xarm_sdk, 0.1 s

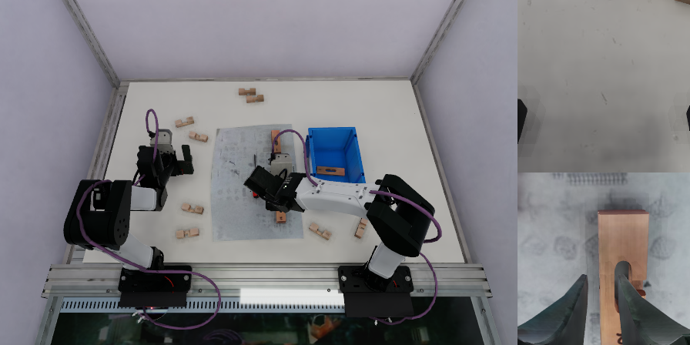R 221 -37 47, 55 4 -83, 3 -100 -2, 16. L 379 286 47, 92 -6 -38, -5 -100 4, 87. Camera -173 1 948, 48 2 -88, 1 -100 -2
right.set_servo_cartesian([221.2, -37.0, 46.6, -178.4, -33.5, 0.8])
right.set_gripper_position(158)
left.set_servo_cartesian([378.6, 285.9, 46.7, 174.2, -67.4, 2.4])
left.set_gripper_position(846)

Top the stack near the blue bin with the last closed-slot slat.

right.set_servo_cartesian([228.4, -36.4, 104.2, -172.1, -37.0, 2.6])
right.set_gripper_position(148)
left.set_servo_cartesian([378.7, 285.8, 47.0, 174.1, -67.4, 2.5])
